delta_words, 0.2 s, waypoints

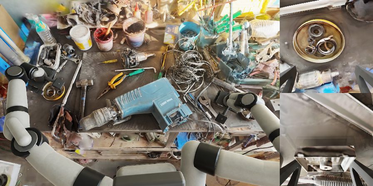R 415 885 392, 18 93 32, -87 -1 49, 71. L -477 815 462, -16 99 5, -35 -1 -94, 89. Camera 906, -1 89 45, 100 2 0

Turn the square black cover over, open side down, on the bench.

R right 1 up 12 away 3 tipnear 5 cw 5 tipleft 3 close 41 L right 0 open 1
